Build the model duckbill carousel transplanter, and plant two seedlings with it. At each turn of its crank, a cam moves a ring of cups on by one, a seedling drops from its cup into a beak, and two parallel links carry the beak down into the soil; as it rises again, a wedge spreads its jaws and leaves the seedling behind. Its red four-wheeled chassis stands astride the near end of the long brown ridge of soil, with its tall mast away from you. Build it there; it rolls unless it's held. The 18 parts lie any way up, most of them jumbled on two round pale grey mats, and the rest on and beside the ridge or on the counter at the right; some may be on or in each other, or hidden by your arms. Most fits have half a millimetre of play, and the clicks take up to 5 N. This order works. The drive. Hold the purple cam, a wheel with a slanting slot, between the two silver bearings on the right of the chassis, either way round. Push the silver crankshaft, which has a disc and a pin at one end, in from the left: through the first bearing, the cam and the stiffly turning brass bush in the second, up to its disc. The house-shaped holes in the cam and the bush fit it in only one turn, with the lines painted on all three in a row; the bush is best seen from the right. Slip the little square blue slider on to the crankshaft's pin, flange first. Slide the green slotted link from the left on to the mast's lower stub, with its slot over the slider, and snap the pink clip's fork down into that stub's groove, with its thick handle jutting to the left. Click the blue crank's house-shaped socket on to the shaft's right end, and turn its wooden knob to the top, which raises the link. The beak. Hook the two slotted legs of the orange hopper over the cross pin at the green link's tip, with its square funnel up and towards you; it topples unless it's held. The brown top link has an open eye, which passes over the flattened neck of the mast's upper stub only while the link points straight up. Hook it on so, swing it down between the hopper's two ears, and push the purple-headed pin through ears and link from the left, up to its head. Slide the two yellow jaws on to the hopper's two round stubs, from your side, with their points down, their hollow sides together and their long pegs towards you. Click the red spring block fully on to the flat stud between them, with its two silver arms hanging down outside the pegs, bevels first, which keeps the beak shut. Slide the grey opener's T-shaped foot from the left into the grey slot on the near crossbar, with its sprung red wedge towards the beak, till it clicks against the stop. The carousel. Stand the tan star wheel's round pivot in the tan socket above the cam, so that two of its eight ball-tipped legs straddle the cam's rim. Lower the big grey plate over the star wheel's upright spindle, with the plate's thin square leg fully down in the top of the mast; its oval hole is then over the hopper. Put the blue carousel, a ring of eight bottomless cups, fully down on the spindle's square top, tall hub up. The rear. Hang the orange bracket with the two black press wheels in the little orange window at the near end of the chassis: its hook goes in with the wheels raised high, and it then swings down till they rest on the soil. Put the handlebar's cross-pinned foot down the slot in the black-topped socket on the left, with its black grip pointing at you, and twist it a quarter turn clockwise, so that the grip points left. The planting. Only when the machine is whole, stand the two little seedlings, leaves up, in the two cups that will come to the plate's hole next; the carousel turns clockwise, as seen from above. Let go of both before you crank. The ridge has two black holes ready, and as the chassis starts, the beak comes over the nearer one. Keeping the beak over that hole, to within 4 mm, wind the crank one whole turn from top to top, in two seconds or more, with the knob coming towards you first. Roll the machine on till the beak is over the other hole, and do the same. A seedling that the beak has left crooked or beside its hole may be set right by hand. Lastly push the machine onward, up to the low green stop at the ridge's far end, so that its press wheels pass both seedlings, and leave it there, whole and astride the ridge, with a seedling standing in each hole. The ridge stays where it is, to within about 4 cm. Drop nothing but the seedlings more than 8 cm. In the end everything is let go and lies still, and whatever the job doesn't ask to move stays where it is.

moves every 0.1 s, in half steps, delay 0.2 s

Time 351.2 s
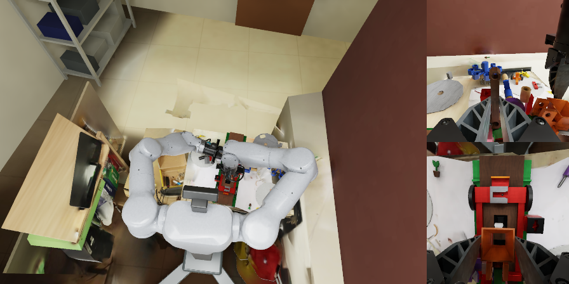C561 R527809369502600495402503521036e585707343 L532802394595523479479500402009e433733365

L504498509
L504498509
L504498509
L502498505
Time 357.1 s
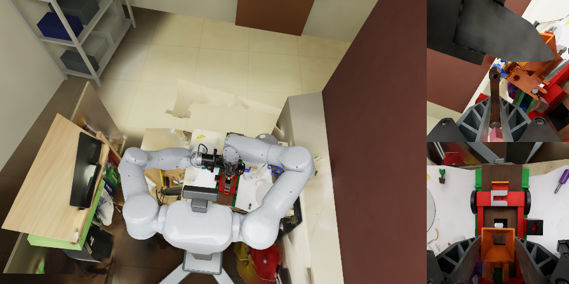C561 R527808370500598482402504520036e583707344 L530806390599513499489585449009e419743358

R501496506487500501490
R500498504494500501490
hold
hold
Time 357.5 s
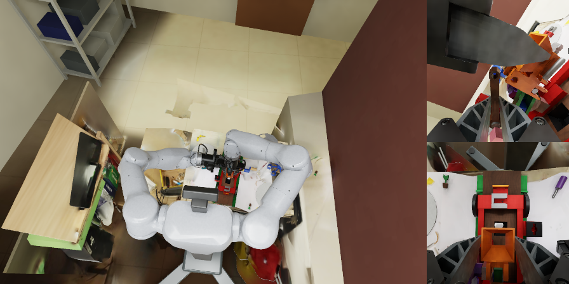C561 R527807370499597474402504519036e581708346 L530806390599513500489585449009e419743358

hold
L501502497505500498492
L500504496513500494492
L500504496510500493492
L502506495513502494492
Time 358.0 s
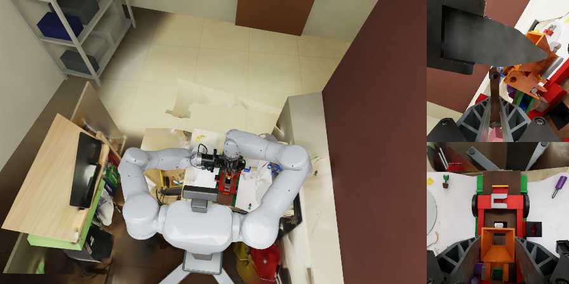C561 R527807370499596474402504519036e581708346 L530807390599512500490587452009e419743358

L502508495520502495492
L502508495516500497492
L502510495514500498492
L501512493519500498492
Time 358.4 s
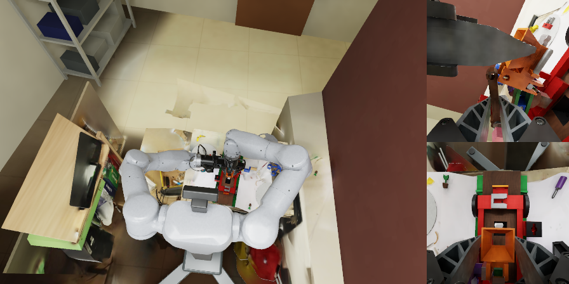C561 R527807371499596474402504519036e581708346 L530807389600508501493592463009e420746357

L501514493517500499491
L501514493507502501491
L501512493
L502512490
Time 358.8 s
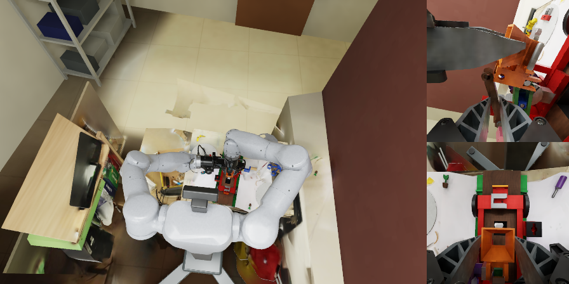C561 R527807371499596474402504519036e581708346 L530807390600504503497596473010e420747356

L500512491
L500512491
L501510493
L501508493
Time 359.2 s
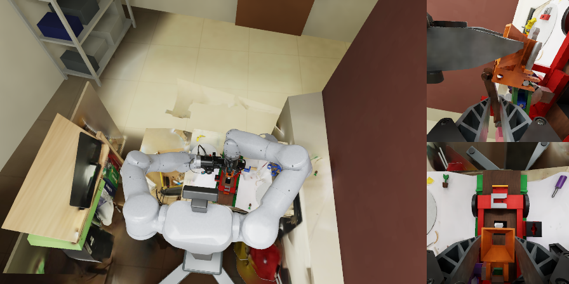C561 R527807371499597474402504519036e581708346 L530807390600505502496596474010e421747356

L500506496
L500502496
hold
hold
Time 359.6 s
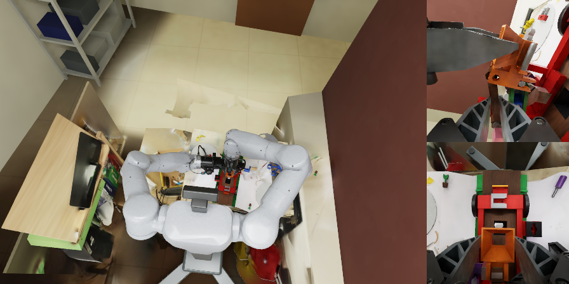C561 R527807371499597474402504519036e581708346 L530808389600506502495596474009e421747356

hold
L499500498499500498514
L499500498499500498510
L500500500500500500507
L501496506
L501496506
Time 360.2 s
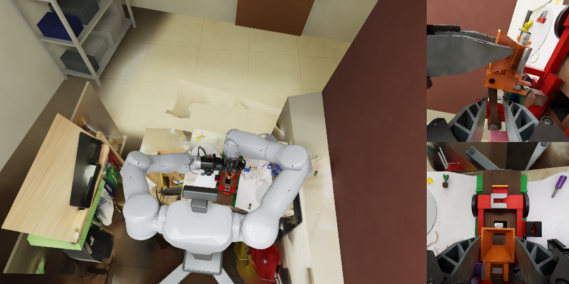C561 R527807371499596474402504519036e581708346 L530809388600506501495596473018e421748356

L500496504
L500496504
L500498504
L488498503
L477496502
L468498501
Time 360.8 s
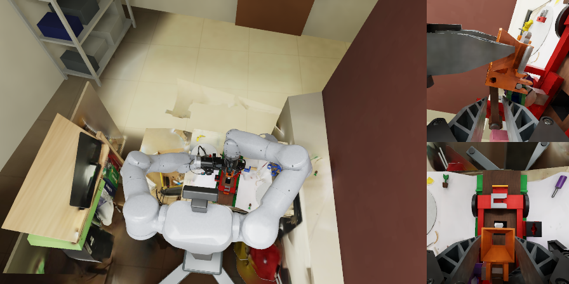C561 R527807371499596474402504519036e581708346 L530809388600506501495596474018e420747356

L467500499
L469500499
L457480487488492499500
L442462473479482496500
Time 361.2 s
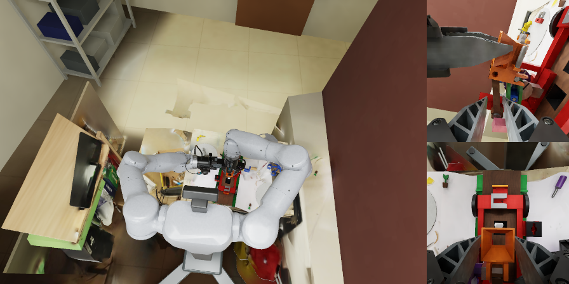C561 R527807371499596474402504519036e581708346 L525808389600505502495596474018e416746355

L446456463473478494500
L460454459471476493500
L468458457471476493511
L465464456471476493511
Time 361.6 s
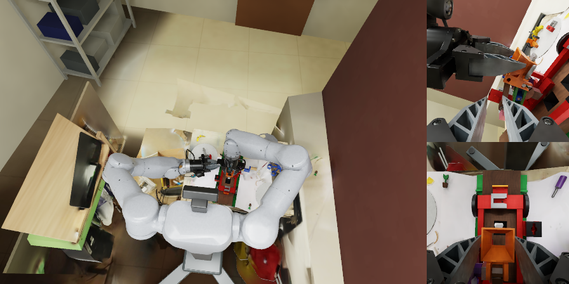C561 R527807371499596474402504519036e581708346 L515801384599504514503591459018e403741350

L470478463476480495507
L477490469481486497500
L481494473483486497500
L483494477485488496500
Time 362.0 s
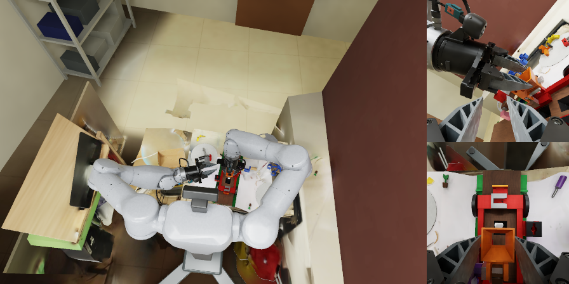C561 R527807371499596474402504519036e581708346 L510794377596503529514582445029e393737342

L483496477485488496500
L481498478483486497500
L481502473481486497500
L483502477486490498500
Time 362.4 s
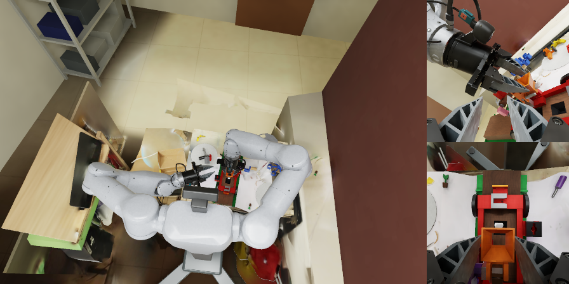C561 R527807371499596474402504519036e581708346 L506793373592504538522575438029e389737338

L483504477486490498500
L481506478483486497500
L481508473483486497500
L483508477486488498500
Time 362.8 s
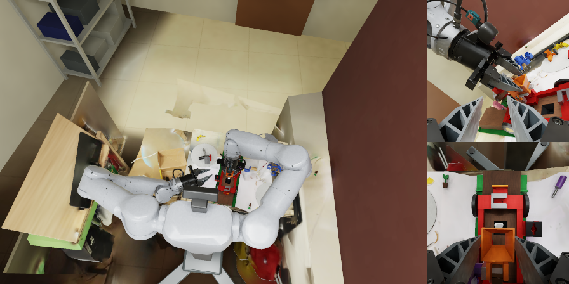C561 R527807371499596474402504519036e581708346 L503793369589507545529568433029e386736334

L484510479486488498500
L484512479485488496500
L482514475483488497500
L482516475484488498500
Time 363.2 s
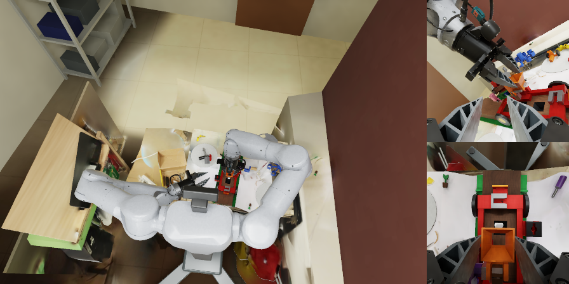C561 R527807371499596474402504519036e581708346 L500794366585510552536561430029e385737331

L483516477486488498500
L486518478485488496500
L485520476486488498500
L485520476486490498500
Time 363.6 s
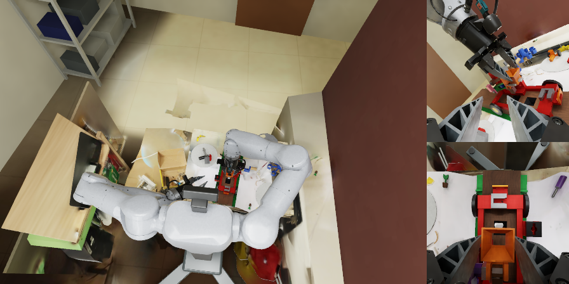C561 R527807371499596474402504519036e581708346 L496797362580514559545552427029e384738328

L489516481488494497500
L490516483488492499500
L488520483488490499500
L488522479488490497500
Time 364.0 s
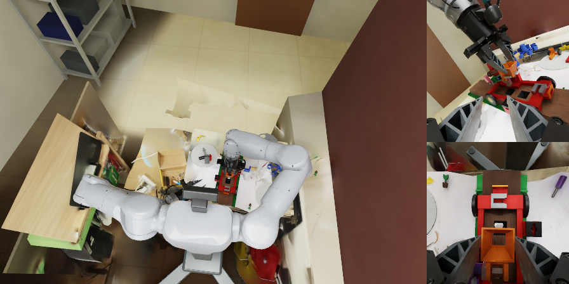C561 R527807371499596474402504519036e581708346 L494801358576518563551545426029e384740327

L488524479488490497500
L488526479486492498500
L488524479486492498500e501512487
L487524482488492499500
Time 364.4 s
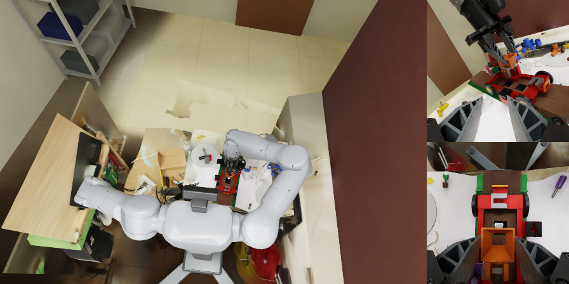C561 R527807371499596474402504519036e581708346 L491805355571522567557537427029e384742326

L486526484490490498500
L489526485490490498500
L491526484488492497500
L492522486490494498500
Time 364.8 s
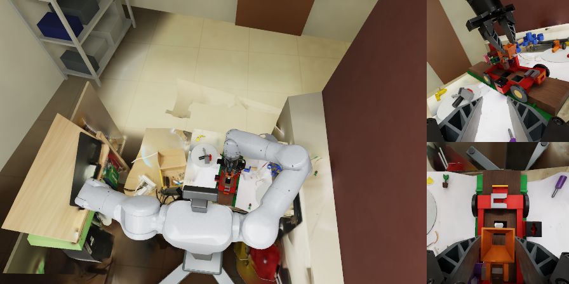C561 R527807371499596474402504519036e581708346 L488810352567526570563531428029e385745324

L492522486493492499500
L491524484490492498500
L491526484490494498500
L489526485490492498500
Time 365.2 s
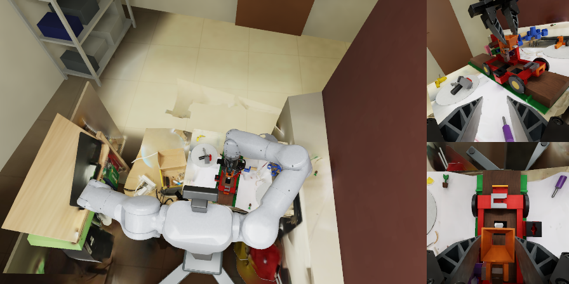C561 R527807371499596474402504519036e581708346 L487814350563529572567526430029e386747324

L491528484490492498500
L493526485490494498500
L492520488493494499500
L493518490495494498500
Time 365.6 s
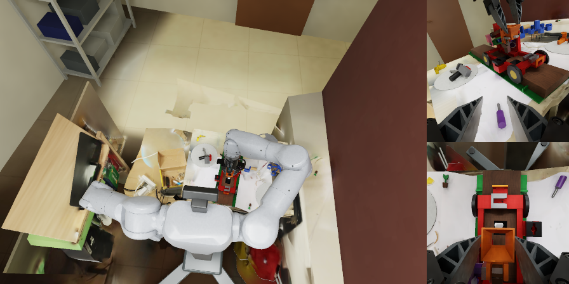C561 R527807371499596474402504519036e581708346 L485819347560534573571519433029e387750323

L494518492495496498500
L494518492496496500500
L495516494496496500500
L497514493495496498500
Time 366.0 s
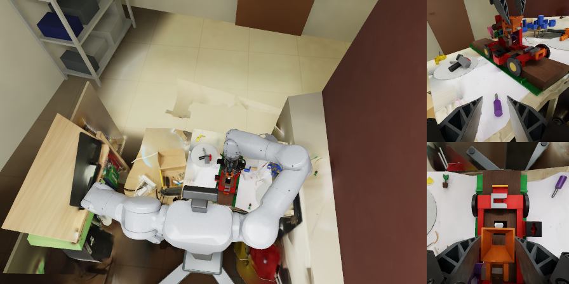C561 R527807371499596474402504519036e581708346 L483823345557536574574516435029e388752322

L496512495496496500500
L498510495496498500500
L498510495497498499500
L498510495497498499500
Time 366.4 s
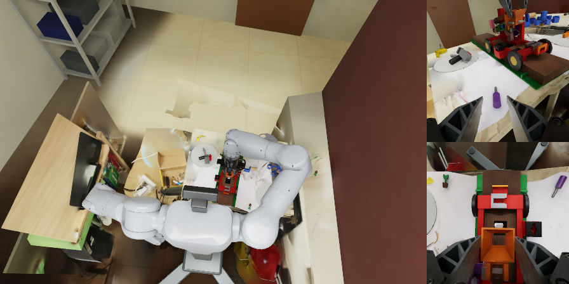C561 R527807371499596474402504519036e581708346 L482826344555538574576513436029e389753322

L496508495
L497506497497498499500
L497508497
L498508496497496499500
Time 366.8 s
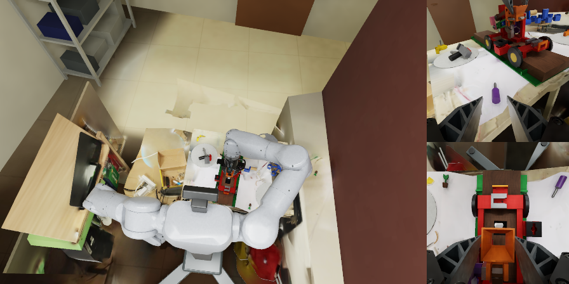C561 R527807371499596474402504519036e581708346 L482827343555539574577512437029e389754322

L498508496
L500508496497498499500
L497508497
L497508497497498499500
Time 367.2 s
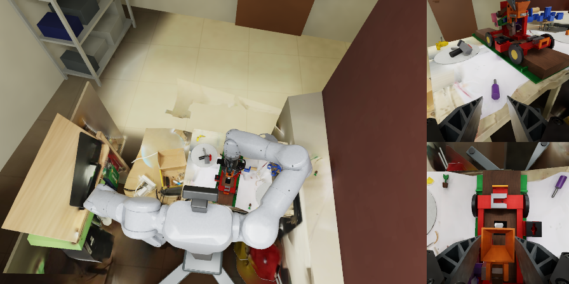C561 R527807371499596474402504519036e581708346 L481829342553541574578510438029e389755321

L497508497
L498506496497498499500
L498504496
hold
